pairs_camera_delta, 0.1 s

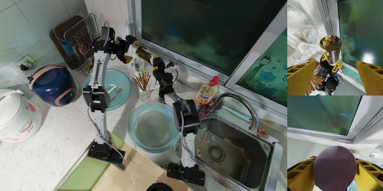R 70 -215 976, -31 -90 29, 4 29 96, 69. L -59 -263 928, 76 -12 64, 38 -73 -57, 94. Camera 981, -1 -51 -86

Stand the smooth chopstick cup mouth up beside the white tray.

R: position x=+0 y=-5 z=-12 rotation rx=+1.5 ry=-0.1 rz=-0.3 grip=-41 | L: position x=+0 y=+0 z=+0 rotation rx=-0.1 ry=+0.0 rz=-0.1
